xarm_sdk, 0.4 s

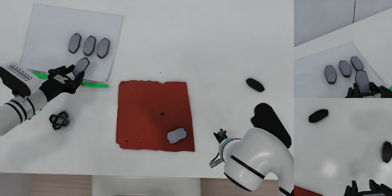R 228 -286 52, 1 0 -100, -85 -52 -1, 31. L 420 131 68, 57 -36 -74, -52 -85 1, 29. Camera 282 -191 843, 9 14 -99, 3 -99 -14
right.set_servo_cartesian([227.9, -285.5, 52.2, -179.7, -0.1, -58.7])
right.set_gripper_position(419)
left.set_servo_cartesian([420.0, 130.8, 68.3, 179.5, -42.4, -31.2])
left.set_gripper_position(401)

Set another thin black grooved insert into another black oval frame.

right.set_servo_cartesian([219.7, -305.0, 51.5, -179.6, -0.1, -59.2])
right.set_gripper_position(441)
left.set_servo_cartesian([458.4, 167.8, 63.1, 179.7, -42.5, -24.9])
left.set_gripper_position(255)
